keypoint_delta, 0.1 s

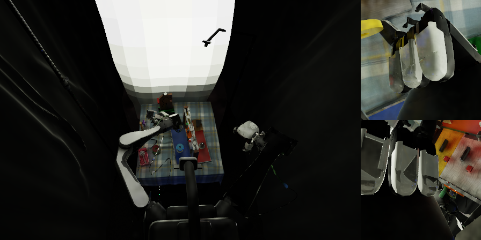R 350 1039 502, -46 89 -8, 37 11 -92, 86, tips 37 132 72, 41 18 87, 26 79 3, 39 82 -12, 57 74 -22. L -163 1095 584, -58 63 -52, -11 57 81, 42, tips 22 -106 82, 23 -42 87, 19 -76 14, 35 -76 4, 52 -75 -7. Camera 1162, 1 85 52, 100 -1 0

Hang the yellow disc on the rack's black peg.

R500500500498499504501500496t500500500i500500500l500500500 L493502497503490485499510514t500500500i500500500
